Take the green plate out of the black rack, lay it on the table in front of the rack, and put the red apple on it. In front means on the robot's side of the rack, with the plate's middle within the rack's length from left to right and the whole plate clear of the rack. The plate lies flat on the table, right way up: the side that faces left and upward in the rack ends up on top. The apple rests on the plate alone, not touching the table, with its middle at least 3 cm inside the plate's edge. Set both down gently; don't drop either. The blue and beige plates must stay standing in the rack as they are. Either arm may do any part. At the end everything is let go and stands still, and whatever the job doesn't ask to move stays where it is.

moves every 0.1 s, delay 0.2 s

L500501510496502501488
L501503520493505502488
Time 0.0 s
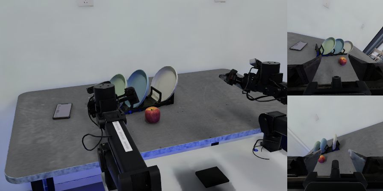C523 R585596522437511577572545553091 L474600482504511599594466500091

L502502540486510506481
L503502556481514509487
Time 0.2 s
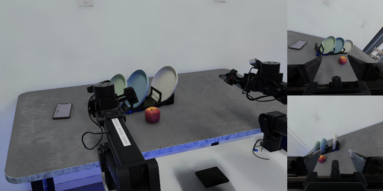C523 R585596522437511577572545553091 L474601484506516599594465500083

L503502566479518511481
L503505568477519512486
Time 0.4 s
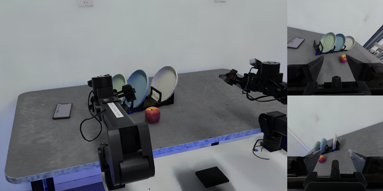C523 R585596522437511577572545553091 L474603493512528595594467498071

L504508565476519511486
L505512560475518510492
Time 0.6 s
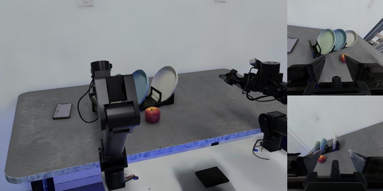C523 R585596522437511577572545553091 L474603506520544588596472492059

L503512542480514507500
L502512526485510505500
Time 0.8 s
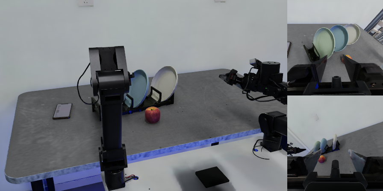C523 R585596522437511577572545553091 L475603520527558577596477484050

L501508510492505503500
L501506502496502502500
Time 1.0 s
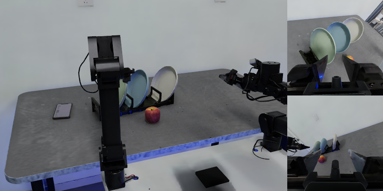C523 R585596522437511577572545553091 L476605528530567567595478479048

L500503500
L499502501
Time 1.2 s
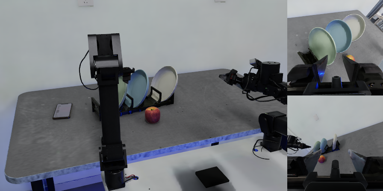C523 R585596522437511577572545553091 L476606530531571564595479478048

L499503501
L499503501
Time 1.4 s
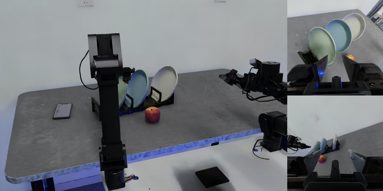C523 R585596522437511577572545553091 L476606530531571563595479478048

L499502500
hold
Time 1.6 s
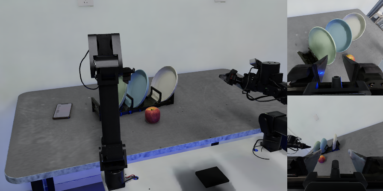C523 R585596522437511577572545553091 L476606530531571563595479478048

hold
hold
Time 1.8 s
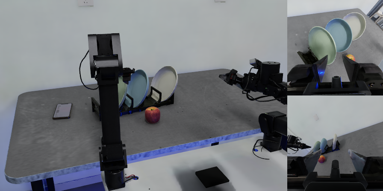C523 R585596522437511577572545553091 L476607530531572563595479477048

hold
L502502503500501500491
L504504505500501499491
L507509509500501499486
L509511512500501499490
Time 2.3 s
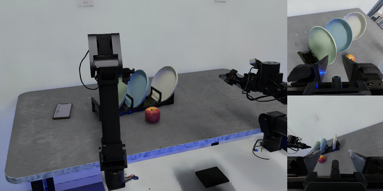C523 R585596522437511577572545553091 L476607530531572562595479477042

L508512512500501499493
L507511512
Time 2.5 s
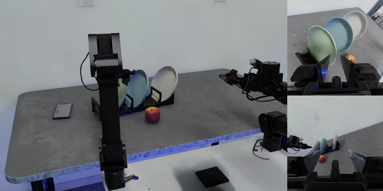C523 R585596522437511577572545553091 L477609532532572562595479476033

L505507510
L504504507
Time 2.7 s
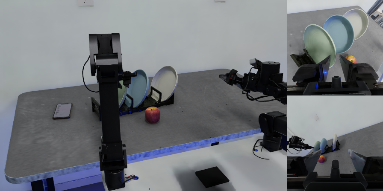C523 R585596522437511577572545553091 L479612534532573561594478476030

L502501504501499500472
L501501503500499500472
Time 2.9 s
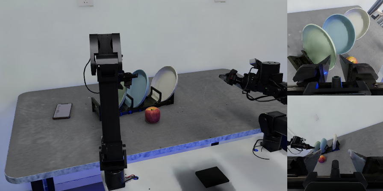C523 R585596522437511577572545553091 L479614535533572561594478475029

L501501502500499499486
hold
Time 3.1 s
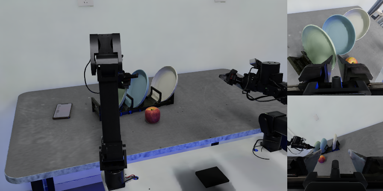C523 R585596522437511577572545553091 L480614536533572561594478475010

hold
hold
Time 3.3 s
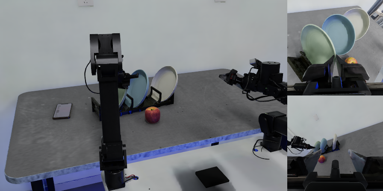C523 R585596522437511577572545553091 L480614536533572561594478475005

L502494501
L504488502
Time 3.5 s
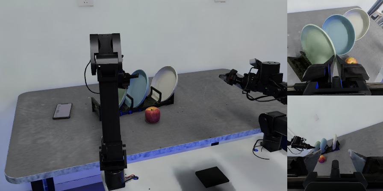C523 R585596522437511577572545553091 L480614536533572561594478476005

L510474504
L514462506
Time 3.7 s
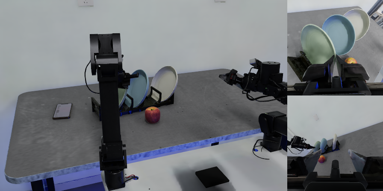C523 R585596522437511577572545553091 L480613536533572561594477476005

L517458506
L518461504
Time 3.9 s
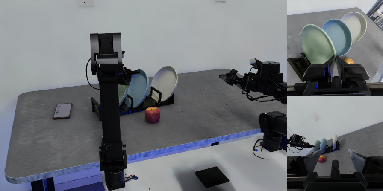C523 R585596522437511577572545553091 L482608537532572562595478476005

L514473501
L509482500
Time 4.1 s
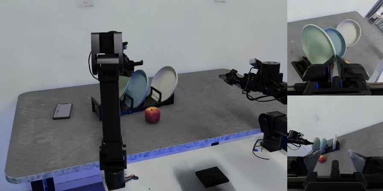C523 R585596522437511577572545553091 L485599539532571563595479476005

L504492500
L502497499
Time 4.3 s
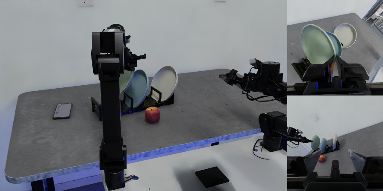C523 R585596522437511577572545553091 L488594540532571562595479476005

hold
L502499500
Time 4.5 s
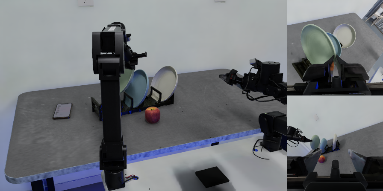C523 R585596522437511577572545553091 L488593540532572562595478477005

L502499500
L502498500
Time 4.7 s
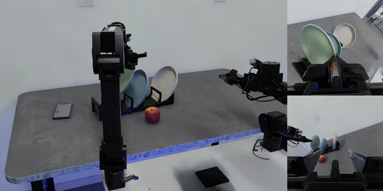C523 R585596522437511577572545553091 L488593539532572561595478477005

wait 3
L504501492500502502497
L507503484499503504497
L512507467498504510497
L516511454497505514497
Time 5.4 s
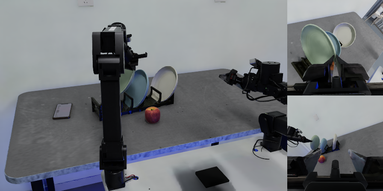C523 R585596522437511577572545553091 L489593538532573561595479476005

L519514445496507516497
L519515442495507518497
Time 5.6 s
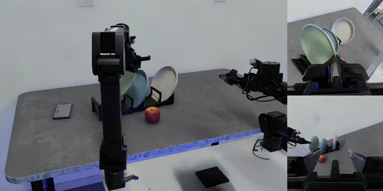C523 R585596522437511577572545553091 L492595531529576559595484473005

L518516440495507519497
L518516440495506519497
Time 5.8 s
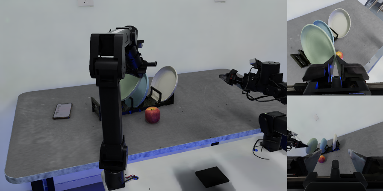C523 R585596522437511577572545553091 L497597520525580555595493468005

L516517440495505518497
L515517440495504518497
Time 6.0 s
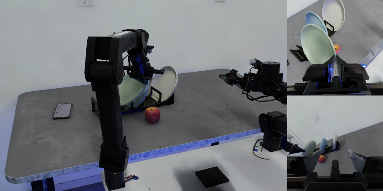C523 R585596522437511577572545553091 L502600508518584551593503462005

L508523446495505520497
L501529452495505522497
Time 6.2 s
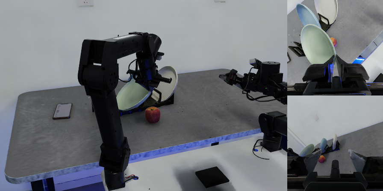C523 R585596522437511577572545553091 L507603496512587547590511457005

L486541463494506525497
L477548472494507527497
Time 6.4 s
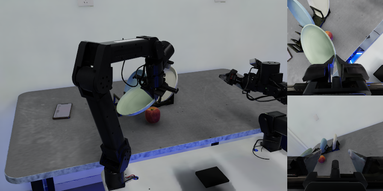C523 R585596522437511577572545553091 L510608485504590544585520451005

L473552480495508528497
L475552484496509526497
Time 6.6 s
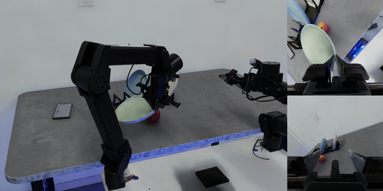C523 R585596522437511577572545553091 L508616478492592539578530446005

L481545492498507518497
L487540497500504511497
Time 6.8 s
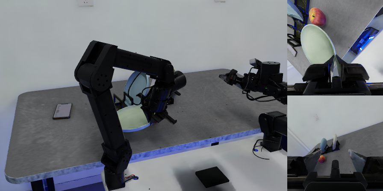C523 R585596522437511577572545553091 L504627473478591535569540440005

L493529501502502506497
L496522502502501504497
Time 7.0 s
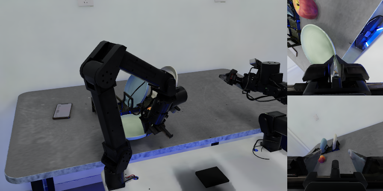C523 R585596522437511577572545553091 L501636471471590534562545436005

L496511503502500502497
L495506501
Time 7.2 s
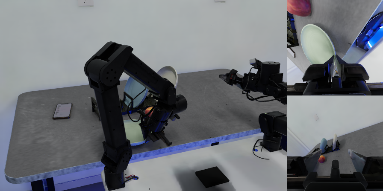C523 R585596522437511577572545553091 L500642471470589534561546435005

L496503499
L496501499
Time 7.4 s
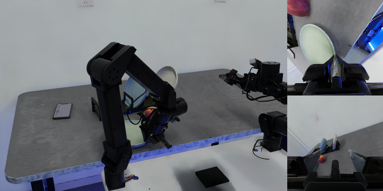C523 R585596522437511577572545553091 L500644472469588536561547436005

L496500499
L495500499
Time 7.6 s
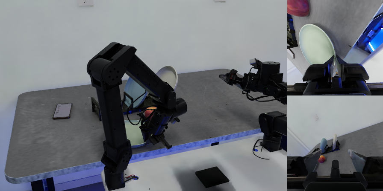C523 R585596522437511577572545553091 L500645472470588536561547436005

L495500499
L496500499
L496500498
L496500498
L497500499
hold
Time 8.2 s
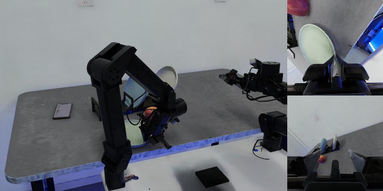C523 R585596522437511577572545553091 L500645472469588536560547436005

hold
hold
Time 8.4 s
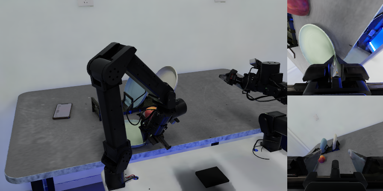C523 R585596522437511577572545553091 L499645472469588536560548436005

hold
hold
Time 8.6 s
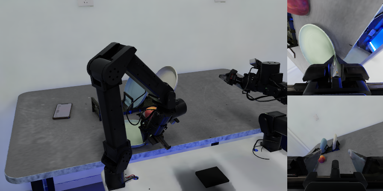C523 R585596522437511577572545553091 L499645472468588536560548436005

hold
L501500500500500500517
L501499500500500500517
L502495498500500500517
L504491497500501500507
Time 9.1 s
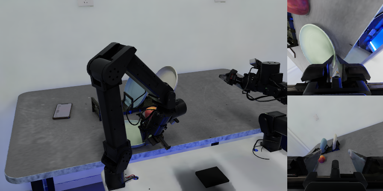C523 R585596522437511577572545553091 L499645472468588536560548436014

L507480497501500499521
L509471496501499498519
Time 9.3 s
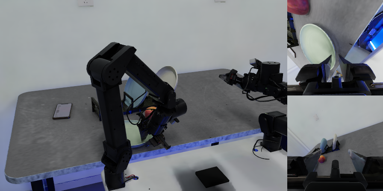C523 R585596522437511577572545553091 L499644471468588535559548435024

L508469510500498493524
L506472523500496488515
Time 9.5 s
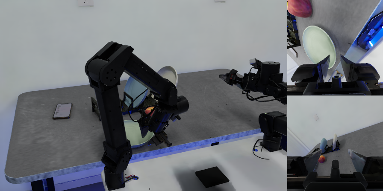C523 R585596522437511577572545553091 L501639471469588536559548435038

L506481543500496481521
L506489555500497476515
